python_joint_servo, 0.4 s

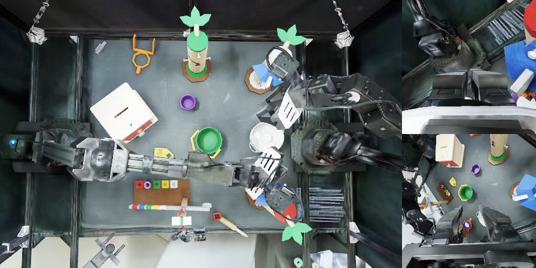R joints -34 -31 28 23 64 7, 96 -175 277, -3 58 -81, 70 -57 -43, 40. L joints -6 45 -48 7 32 25, -69 -267 207, -5 -86 -51, -82 33 -47, 0. Camera 2 -3 852, 6 -3 -100, 0 -100 3
right.servo_j([-0.595, -0.533, 0.483, 0.399, 1.117, 0.123])
right.gripper.move(0.040)
left.servo_j([-0.105, 0.793, -0.837, 0.121, 0.561, 0.436])
left.gripper.move(0.000)

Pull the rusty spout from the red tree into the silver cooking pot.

right.servo_j([-0.592, -0.407, 0.527, 0.625, 1.296, -0.600])
left.servo_j([-0.316, 0.755, -0.908, 0.617, 0.581, 0.337])
